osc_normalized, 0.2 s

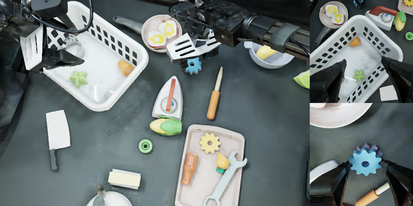R 235 -46 24, -4 0 -100, 59 -80 -2, 48. L 124 201 206, 26 -57 -78, -91 -42 0, 60. Camera -117 -24 719, 30 7 -95, 24 -97 0

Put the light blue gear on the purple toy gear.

[0.000, 0.000, 0.000, 0.000, 0.000, 0.000, -0.11, 0.000, 0.000, 0.000, 0.000, 0.000, 0.000, -1.00]
